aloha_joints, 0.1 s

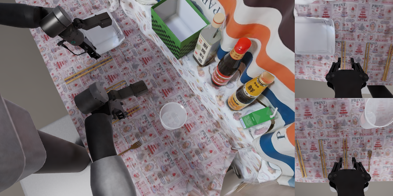R joints 35 15 -86 -92 108 6 -79, 297 17 119, 28 0 -96, -3 -100 -1, 35. L joints 10 45 23 -107 -81 48 46, 315 285 118, 28 0 -96, 1 -100 0, 34. Camera 262 -217 940, 16 26 -95, 86 -50 1
[0.181, 0.790, 0.405, -1.866, -1.417, 0.837, 0.801, 0.47, 0.604, 0.256, -1.507, -1.597, 1.889, 0.111, -1.382, 0.48]

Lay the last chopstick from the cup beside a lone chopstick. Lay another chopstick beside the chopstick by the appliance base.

[0.202, 0.806, 0.395, -1.892, -1.416, 0.830, 0.797, 0.48, 0.671, 0.260, -1.587, -1.619, 1.926, 0.060, -1.385, 0.49]
